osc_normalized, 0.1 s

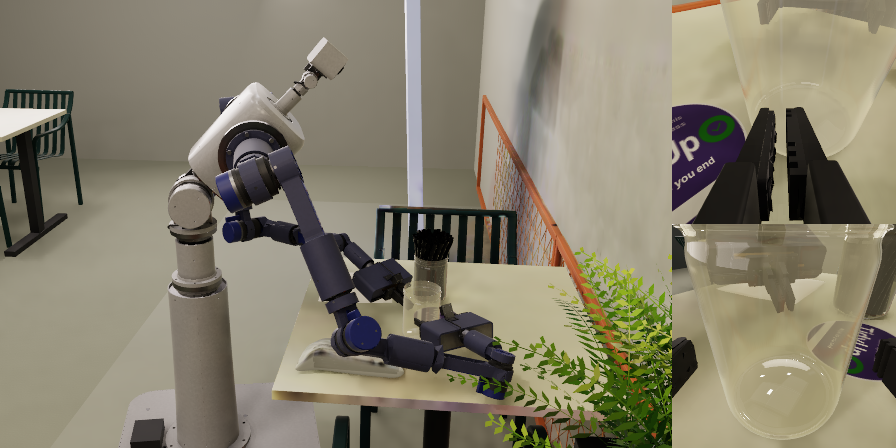R 562 -260 71, -30 94 -15, 95 30 0, 81. L 526 -148 58, 52 -78 -35, -84 -55 -1, 5. Base. Camera 124 -1829 912, 12 93 -34, 99 -12 0

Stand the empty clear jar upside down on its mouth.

[-0.005, 0.010, -0.003, 0.005, 0.003, 0.000, -0.99, 0.002, -0.004, 0.000, 0.000, 0.000, 0.000, 0.93, 0.000, 0.000, 0.000]
